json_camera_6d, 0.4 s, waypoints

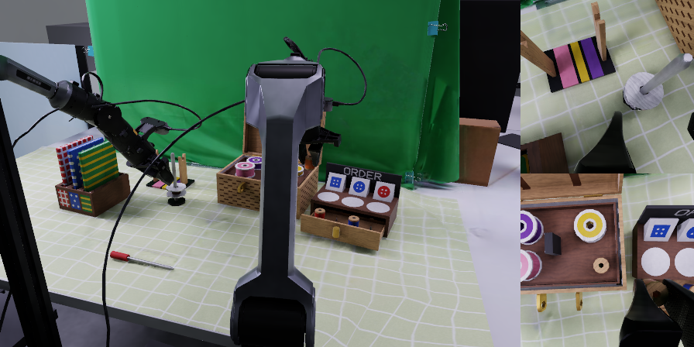R 111 -33 926, 19 68 70, 89 19 -42, 21. L -244 4 1012, 37 58 72, 75 26 -61, 65. Camera 490, 0 -92 -39
{"right": {"position": [0.111, -0.033, 0.926], "rotation": [0.419, -0.704, 0.573, 0.888, 0.188, -0.419], "gripper": 0.021}, "left": {"position": [-0.244, 0.004, 1.012], "rotation": [0.544, -0.767, 0.339, 0.751, 0.265, -0.605], "gripper": 0.065}}

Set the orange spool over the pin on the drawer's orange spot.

{"right": {"position": [0.156, -0.005, 0.894], "rotation": [0.415, -0.698, 0.583, 0.891, 0.184, -0.414], "gripper": 0.000}, "left": {"position": [-0.244, 0.004, 1.012], "rotation": [0.543, -0.768, 0.340, 0.752, 0.264, -0.604], "gripper": 0.065}}
